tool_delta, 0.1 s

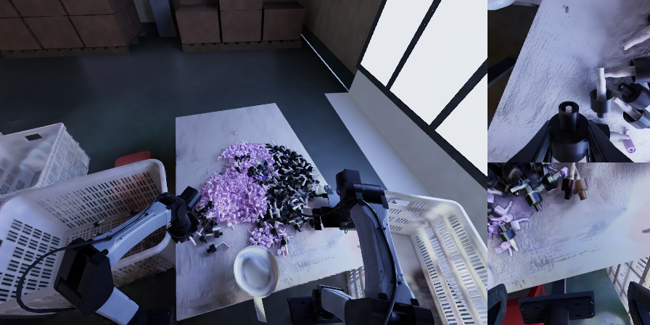R 287 646 283, 2 99 13, 100 -1 -3, 98. L -231 764 295, -1 100 0, 71 1 70, 28. Camera 856, -1 75 67, 100 2 0

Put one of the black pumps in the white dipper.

R506499499502504500501 L491495485500499497472
